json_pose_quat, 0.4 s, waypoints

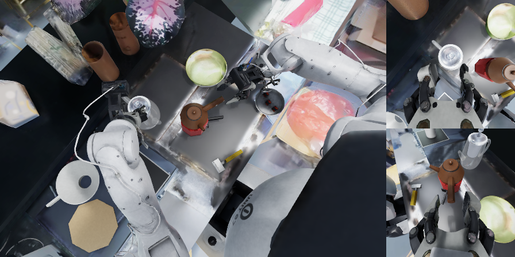R 333 -288 167, 39 78 -48, 90 -44 1, 56. L 544 -59 202, 43 -48 -76, -75 -66 0, 51. Camera 246 16 885, 14 -20 -97, -81 -58 0
{"right": {"position": [0.333, -0.288, 0.167], "rotation": [0.266, -0.730, -0.456, -0.433], "gripper": 0.056}, "left": {"position": [0.544, -0.059, 0.202], "rotation": [0.141, 0.856, -0.385, 0.314], "gripper": 0.051}}

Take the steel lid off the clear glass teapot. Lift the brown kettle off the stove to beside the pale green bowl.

{"right": {"position": [0.330, -0.291, 0.162], "rotation": [0.267, -0.732, -0.459, -0.426], "gripper": 0.055}, "left": {"position": [0.544, -0.063, 0.203], "rotation": [0.140, 0.856, -0.390, 0.311], "gripper": 0.050}}
